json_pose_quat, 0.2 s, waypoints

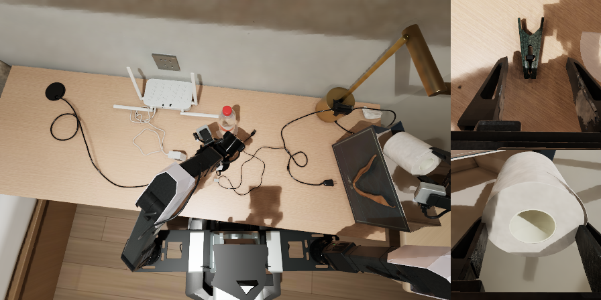R 269 -468 323, 70 14 -70, 69 11 71, 74. L 395 104 39, 55 27 -79, 47 -88 2, 53. Camera 185 39 865, 22 0 -98, 0 -100 0
{"right": {"position": [0.269, -0.468, 0.323], "rotation": [0.240, 0.594, 0.705, 0.304], "gripper": 0.074}, "left": {"position": [0.395, 0.104, 0.039], "rotation": [0.069, -0.918, -0.231, -0.314], "gripper": 0.053}}

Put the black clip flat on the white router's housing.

{"right": {"position": [0.272, -0.465, 0.289], "rotation": [0.184, 0.608, 0.731, 0.250], "gripper": 0.033}, "left": {"position": [0.405, 0.114, 0.016], "rotation": [0.073, -0.920, -0.232, -0.308], "gripper": 0.012}}
